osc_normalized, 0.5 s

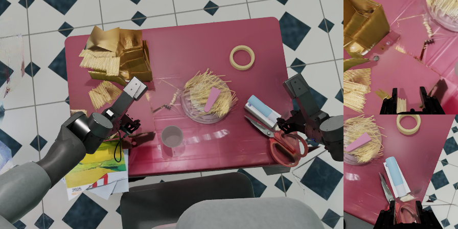R 316 -286 125, 40 15 -90, 35 -94 0, 37. L 397 146 44, 29 -32 -90, -75 -67 0, 42. Camera 104 65 1286, 22 -3 -97, -14 -99 0

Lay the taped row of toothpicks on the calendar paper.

[0.000, 0.000, 0.000, 0.000, 0.000, 0.000, -0.08, -0.070, 0.189, -0.037, 0.010, 0.003, -0.046, -0.18]
